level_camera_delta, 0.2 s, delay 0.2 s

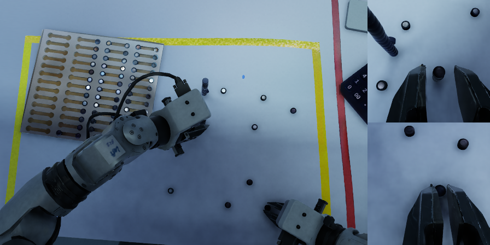R 137 679 -28, -64 68 36, 48 -1 88, 9. L 13 652 130, 65 69 31, 44 -1 -90, 23. Camera 689, -3 98 19, 100 3 0

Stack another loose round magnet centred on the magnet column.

R499499498499499500491 L500500500500500500501
